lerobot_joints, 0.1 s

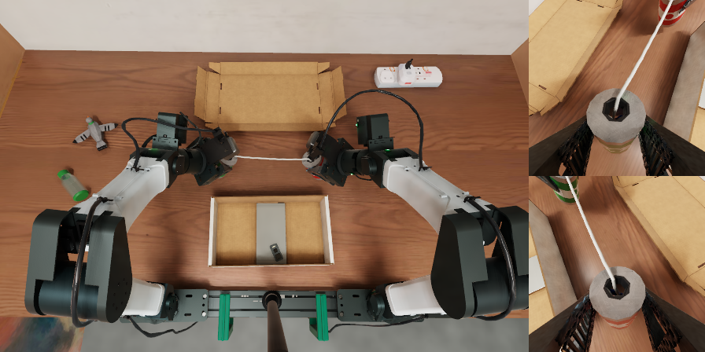R joints 8 98 51 -18 -34 -52, 347 -111 80, 29 59 -75, 92 -39 4, 53. L joints -7 96 51 -19 32 52, 349 126 78, 31 -55 -77, -90 -44 -5, 53. Camera 65 30 790, 32 -1 -95, 0 -100 1
{"right_j1.pos": 7.9, "right_j2.pos": 97.6, "right_j3.pos": 51.4, "right_j4.pos": -18.5, "right_j5.pos": -33.8, "right_j6.pos": -52.2, "right_grip.pos": 56, "left_j1.pos": -6.9, "left_j2.pos": 95.9, "left_j3.pos": 51.0, "left_j4.pos": -19.2, "left_j5.pos": 32.3, "left_j6.pos": 51.6, "left_grip.pos": 55}

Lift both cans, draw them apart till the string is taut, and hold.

{"right_j1.pos": 11.2, "right_j2.pos": 95.7, "right_j3.pos": 58.5, "right_j4.pos": -27.4, "right_j5.pos": -20.4, "right_j6.pos": -59.0, "right_grip.pos": 42, "left_j1.pos": -9.8, "left_j2.pos": 94.5, "left_j3.pos": 57.6, "left_j4.pos": -27.6, "left_j5.pos": 21.0, "left_j6.pos": 59.0, "left_grip.pos": 42}
